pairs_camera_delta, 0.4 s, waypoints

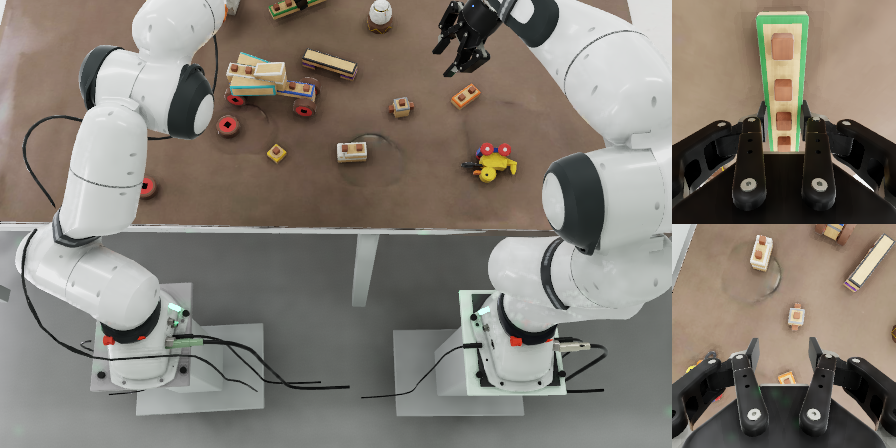R 216 -325 1158, -41 45 79, -30 -89 35, 55. L -88 -548 1416, 25 23 94, -41 -86 32, 31. Camera 1153, 0 -36 -93

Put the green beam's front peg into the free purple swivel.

R: position x=+0 y=+0 z=+0 grip=+1 | L: position x=+28 y=+23 z=-62 rotation rx=-1.0 ry=+0.3 rz=+1.8 grip=-31
